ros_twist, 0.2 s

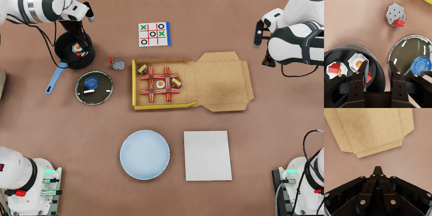R 412 -377 176, 2 -1 -100, 97 -24 2, 0. L 534 355 122, -14 -13 -98, -91 -37 19, 36. Camera -108 16 1032, 36 1 -93, 0 -100 -1

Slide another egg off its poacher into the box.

right_twist: {linear: {x: 0.000, y: 0.000, z: 0.000}, angular: {x: 0.00, y: 0.00, z: 0.00}}
right_gripper: {position: 0.000}
left_twist: {linear: {x: 0.017, y: 0.097, z: -0.004}, angular: {x: -0.25, y: -0.29, z: -1.17}}
left_gripper: {position: 0.036}
